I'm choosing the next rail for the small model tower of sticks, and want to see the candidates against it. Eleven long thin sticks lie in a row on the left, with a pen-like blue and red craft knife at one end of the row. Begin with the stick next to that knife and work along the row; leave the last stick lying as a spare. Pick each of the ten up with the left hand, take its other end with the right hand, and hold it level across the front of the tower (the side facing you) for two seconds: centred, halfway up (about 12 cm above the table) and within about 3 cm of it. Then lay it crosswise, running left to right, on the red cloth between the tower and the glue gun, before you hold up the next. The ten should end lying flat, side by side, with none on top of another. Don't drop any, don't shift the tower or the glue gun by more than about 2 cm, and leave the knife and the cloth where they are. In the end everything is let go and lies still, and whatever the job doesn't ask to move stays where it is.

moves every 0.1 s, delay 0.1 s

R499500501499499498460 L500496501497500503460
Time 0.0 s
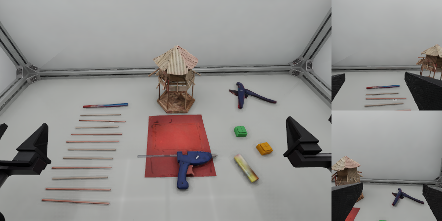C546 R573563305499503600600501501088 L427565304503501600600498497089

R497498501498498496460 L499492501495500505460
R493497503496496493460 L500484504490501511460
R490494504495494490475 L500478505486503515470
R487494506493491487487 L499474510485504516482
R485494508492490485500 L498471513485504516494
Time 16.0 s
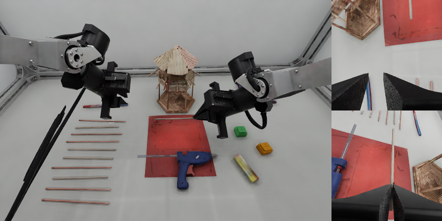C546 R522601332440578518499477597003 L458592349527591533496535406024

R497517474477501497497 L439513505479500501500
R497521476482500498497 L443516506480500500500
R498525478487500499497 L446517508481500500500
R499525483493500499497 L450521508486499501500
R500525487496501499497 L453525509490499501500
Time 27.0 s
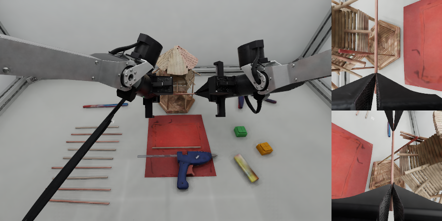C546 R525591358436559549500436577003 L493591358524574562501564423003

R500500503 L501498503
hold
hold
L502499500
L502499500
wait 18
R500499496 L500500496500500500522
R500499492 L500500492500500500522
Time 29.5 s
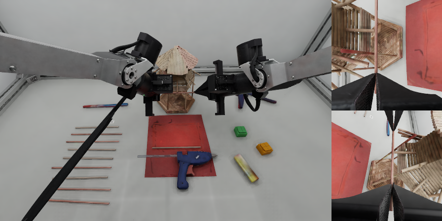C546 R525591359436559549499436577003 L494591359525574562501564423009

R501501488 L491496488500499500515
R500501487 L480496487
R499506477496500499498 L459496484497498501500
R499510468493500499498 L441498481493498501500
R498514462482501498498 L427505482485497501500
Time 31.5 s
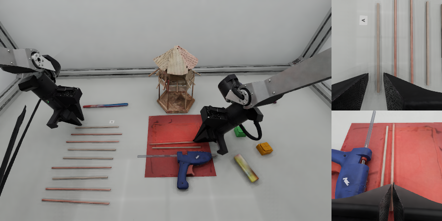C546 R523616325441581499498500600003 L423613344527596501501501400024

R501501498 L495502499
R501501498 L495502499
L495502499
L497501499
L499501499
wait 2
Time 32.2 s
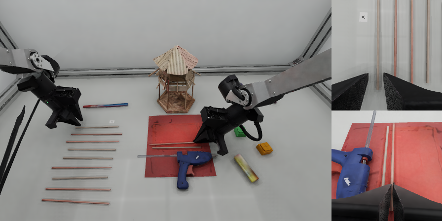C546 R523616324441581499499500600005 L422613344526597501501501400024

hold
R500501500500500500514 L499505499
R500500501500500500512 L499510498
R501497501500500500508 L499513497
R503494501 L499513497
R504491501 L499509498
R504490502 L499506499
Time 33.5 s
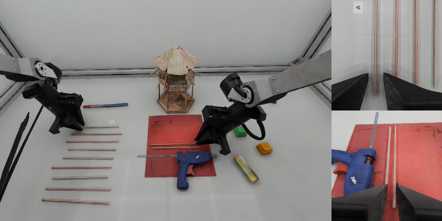C546 R524614324442581498499501600014 L422619343526597501501500400024

R500498502
hold
hold
hold
R501497500500500500516 L500500500499500500476
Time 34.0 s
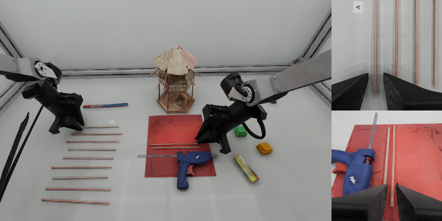C546 R524614324442581499499501600017 L422619344526597501501500400018

R502494499500500500516 L500500500499500500476
R504487500500500500509 L500500500500500500490
R505481501
R507473506506500501500 L502491499
R508469509511500502500 L503483499
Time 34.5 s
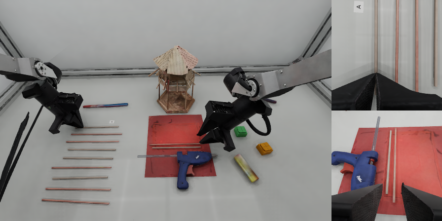C546 R526608324442581499498499600029 L422619343526597500501500400003

R508470511515500503500 L516467501
R507474511517500503500 L528454504
R506477512518500502500 L546453507506501500498
R506478513518500502500 L554460507510500500498
R505479516518500502500 L560470505516501500498
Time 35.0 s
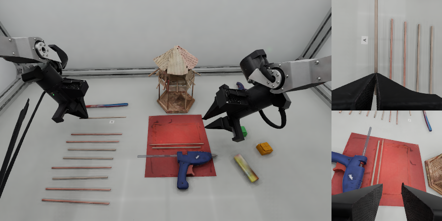C546 R529595331438576521498472596029 L437601344526596505503505400003

R505481518518500502500 L561477504521502500498
R503484519518500502500 L561484503523502501498
R501487520517500502500 L561488503523501501498
R498491521516500502500 L563491504523501500498
R496494522514499502500 L563493505523501499498
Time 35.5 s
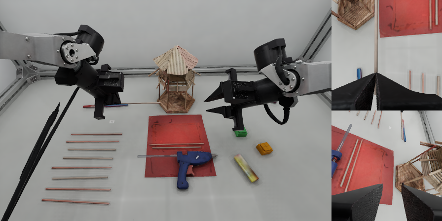C546 R530586341436563543499443582029 L468591349524587543501544410003

R492501523509499501500 L560496506519501499498
R489507524504500500500 L557497508516501500498
R486510522 L547498510510501500498
R484511517 L539498510504501499498
R486512512 L526494511
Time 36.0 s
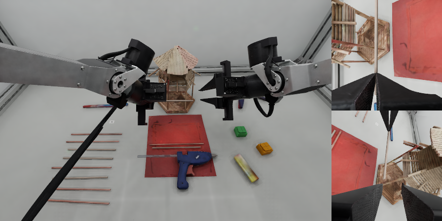C546 R526588351435559549499436577029 L492592352524576560499562422003

R489511509 L517493509
R492509506 L509495504
R494506504 L505495502
R496504502 L503497500
R497502501 L503498500
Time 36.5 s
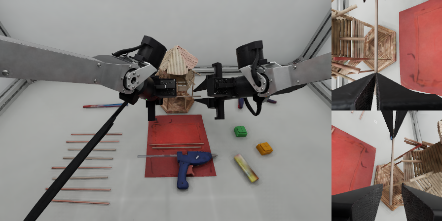C546 R523591354435559548499436577029 L496591354525575562500564423003

R498501500 L502498499
L502497499
L502497500
hold
hold
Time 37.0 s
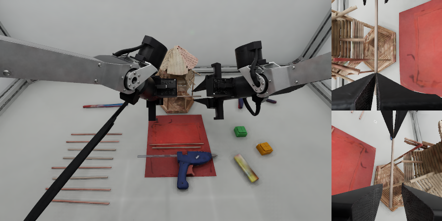C546 R523591354435559548499436577029 L496591354525574562501564423003

hold
R499502500500500500471
R499503500500500500471
R499503504500500500484 L500500504
R500501509 L500500508
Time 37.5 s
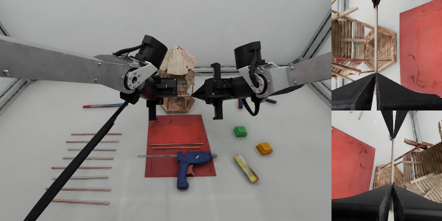C546 R522591355435559548499436577003 L496591355525575562501564423003

R500501512 L500498512
R501501512 L501498513
R501501507 L502498508
R500501502 L502498504
L501499501
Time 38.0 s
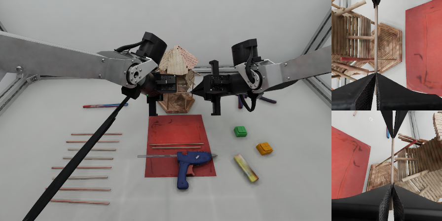C546 R522591359436559549499436577003 L496591359524575562501564423003

hold
hold
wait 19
R501500496 L501500496500500500522
R501500492 L501500492500500500522
R500501489 L494497488500500500515
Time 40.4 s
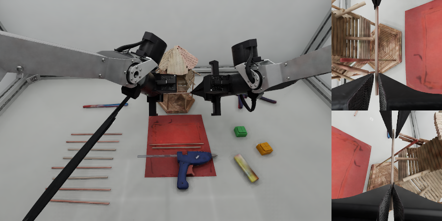C546 R522592357436560548499437577003 L497590357526574562500564423023

R500500489 L486496487
R499504480497501500498 L467497482498499500500
R499509470492501499498 L451498478496499501500
R498513465483501498498 L437504477489498501500
R498515466475502497498 L435509476482499501500
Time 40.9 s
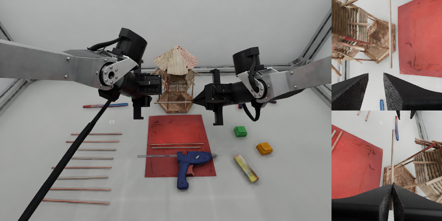C546 R522596346436565540499447585003 L482586349528577558500560420024

R498517470473502497498 L433513479479498501500
R497516474474501497498 L434514482478498501500
R497519477475501497498 L435515485478499501500
R497520480477501497498 L436515488478498500500
R497523483482500498498 L437519489478498500500
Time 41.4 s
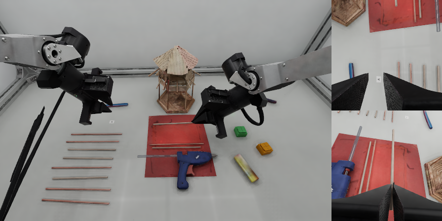C546 R521604333440580509499488599003 L450594340527593524498526403024

R497526484486500499497 L439522490479498501500
R498526488492501499497 L445526492483498501500
R499525492497501499497 L451528494488499500500
R500518495 L464529496493499500500
R500513497 L475528497497498500500
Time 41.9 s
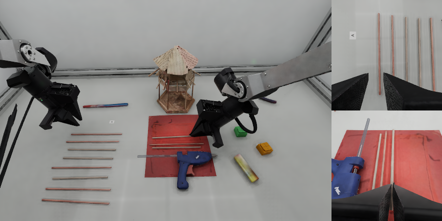C546 R520615328441581500499500600003 L423608337526596500499500400024

R500507499 L488522497
R500503500 L494517497
L497510497
L498505497
L498503497
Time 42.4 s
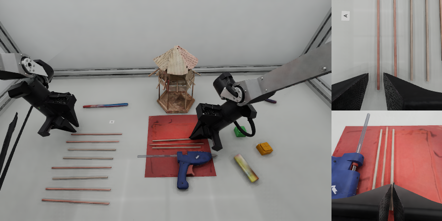C546 R520616328441581499499500600003 L422612337526596500499500400024

L498502498
L498502498
L498502498
L498502499
hold
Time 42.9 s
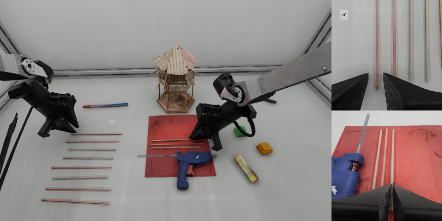C546 R520616328441581499499500600003 L421613336526596500499500400024

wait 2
R500500500500500500514 L499505499
R500500500500500500511 L498510499
R502497500500500500508 L498513498
R503494500 L499514498
R504492500 L500510499
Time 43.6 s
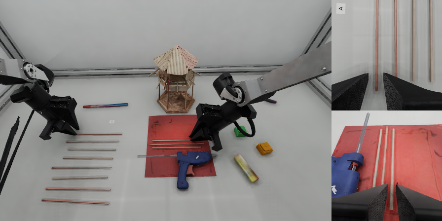C546 R520616328441581499499500600014 L421617336526596500500500400024

R504490500 L500506499
R503493501 L500503500
R502496502
R501498501
hold
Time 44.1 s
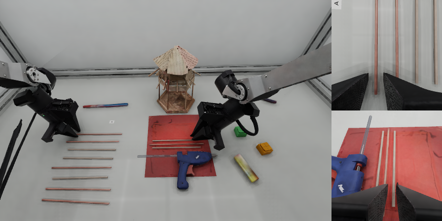C546 R521614327441581499499501600014 L421619336526596500500500400024

hold
R500498501
hold
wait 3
R501497500500500500516 L500500500500499501476
R502494500500500500516 L500500500500499501476
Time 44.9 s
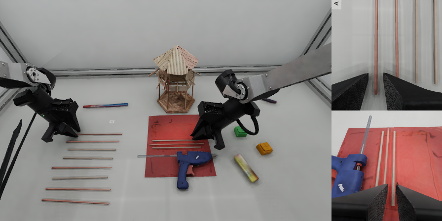C546 R521614327441581499499501600020 L420619336526597500499501400011

R504487500500500500509 L500500499500500500489
R505481501
R508475504506500501500 L502492498
R509471506511500502500 L503483499
R510472507514500502500 L516467502
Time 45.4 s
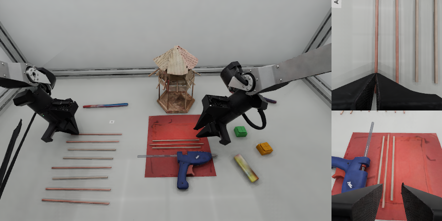C546 R524605328441581503498495600029 L421618335526597499500499400003

R510476508517500502500 L527454507
R510478510518500502500 L543453512506500500498
R510479510517500502500 L550459514510500500498
R510480512517500502500 L558468514517501500498
R509481513518500502500 L560474515523501500498
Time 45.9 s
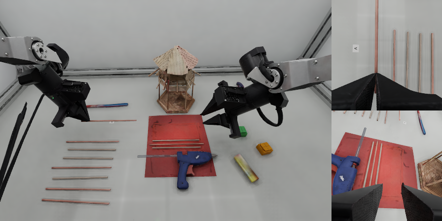C546 R529593334438573527498463593029 L445597341525596515501516401003

R508483515517500502500 L561481512524501500498
R507485517517500502500 L560487510523501500498
R504488520516500502500 L561491511523501500498
R502491521515499502500 L561492512523501500498
R496498523510499501500 L558494513520502500498
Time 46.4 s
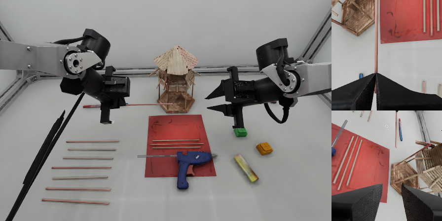C546 R531586344435561546499438579029 L475591348525582552500554416003

R492505524505500500500 L555495514517501499498
R488510521 L545498514510500499498
R486512518 L537498513504501499498
R487512512 L525493513503500499498
R489512509 L516492510
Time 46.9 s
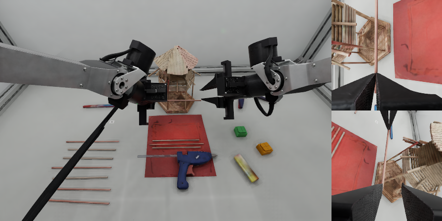C546 R528589353436559549498436577029 L492592353524575561500563423003

R492508505 L508494505
R494506503 L504494503
R496504502 L501497501
R498502501 L501497500
R498502501 L501497500
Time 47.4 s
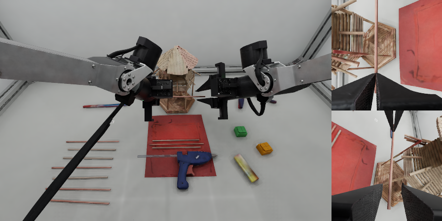C546 R526591354436559548498436577029 L493591354525574562500564423003

R498501501 L501497501
L501497500
L501498500
hold
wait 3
R500501499500500501471
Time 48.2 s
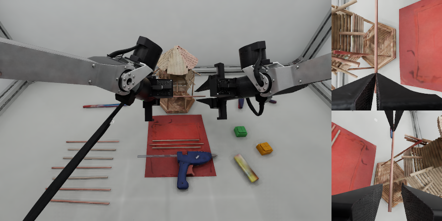C546 R525591354436559548499436577029 L494591354525574562500564423003

R500502498500500501471
R500502503499500500484 L500499505
R501501508 L500500508
R500501511 L501498512
R501501511 L501499513
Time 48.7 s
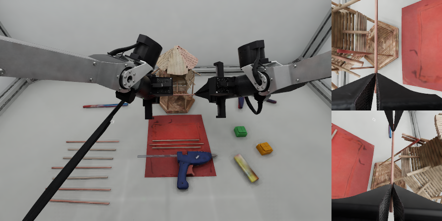C546 R525591357435559549499436577003 L493590357524574562501564423003

R501501506 L502499508
R501502502 L501499504
hold
hold
hold
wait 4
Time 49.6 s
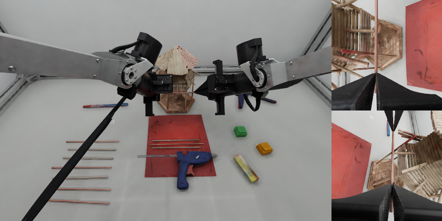C546 R525591359436559548499436577003 L494591359525574562501564423003

hold
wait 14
R500499496 L500500496500500500522
R500499492 L500500492500500500522
R500501489 L494497488500500500515
R500499489 L487497486
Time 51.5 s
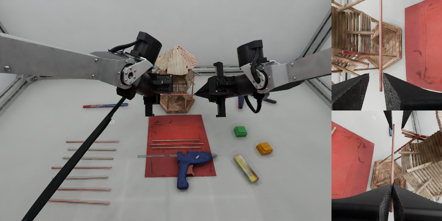C546 R526592356436560547499437578003 L493589356526574562500564423024

R499504480497501500498 L469497479498500500500
R498508472493501500498 L454497474496500500500
R497513469483501498498 L440503471488498501500
R498516470475501497498 L438509470482499501500
R497516475473502497498 L436513473479499501500
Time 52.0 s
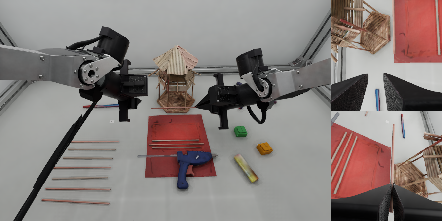C546 R525598343437570533498456590003 L473587346527581552499554416024

R496516479474502497498 L437514475478499501500
R496519481476501497498 L438515477477499501500
R496520484478500498498 L439515480478498500500
R497523487482500498498 L440519482478498500500
R497526488486501498498 L440522482478499500500
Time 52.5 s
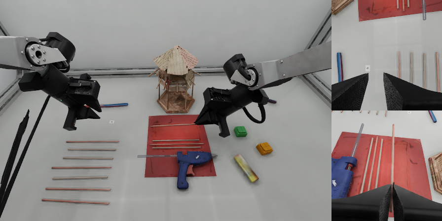C546 R524607334441580504498493600003 L442595334526595518498519402024

R498525491492501499498 L446526485483499500500
R498523494497500500498 L452528488488498500500
R499517498 L466529490493498500500
R499512498 L477530493496499501500
R499506500 L488523496
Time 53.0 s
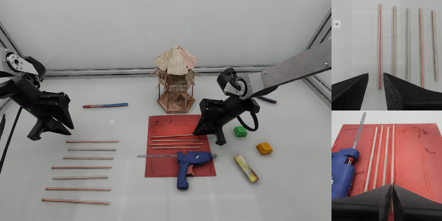C546 R523616331441581499498500600003 L421608330526596501499501400024

R499502500 L494518495
L497510496
L498505497
L498503498
L498502498
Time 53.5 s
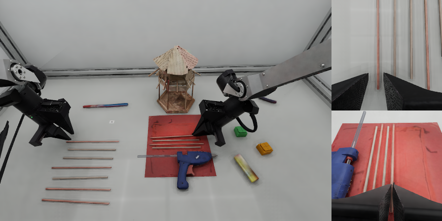C546 R523616331441581499498500600003 L420613329526597500499500400024

L499502498
hold
hold
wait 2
R501500500500500500514 L499505500
R501500500500500500511 L499509500501499499500
